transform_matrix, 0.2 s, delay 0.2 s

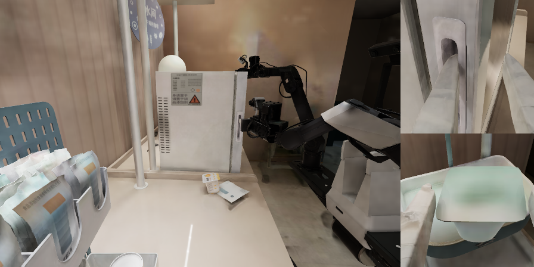R 405 -727 453, 88 -46 -7, -47 -88 -1, 68. L 385 -196 267, 24 -97 0, -97 -24 0, 34. Camera 559 550 428, 1 -96 -28, -100 -1 0
right matrix: 0.057 -0.466 0.883 0.405 -0.042 -0.885 -0.464 -0.727 0.998 -0.010 -0.070 0.453; gripper: 0.068
left matrix: 0.004 -0.970 0.244 0.385 0.003 -0.244 -0.970 -0.196 1.000 0.005 0.002 0.267; gripper: 0.034

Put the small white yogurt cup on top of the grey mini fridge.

right matrix: 0.050 -0.450 0.892 0.342 -0.032 -0.893 -0.449 -0.656 0.998 -0.006 -0.059 0.527; gripper: 0.027
left matrix: 0.006 -0.970 0.243 0.384 0.001 -0.243 -0.970 -0.198 1.000 0.006 0.000 0.266
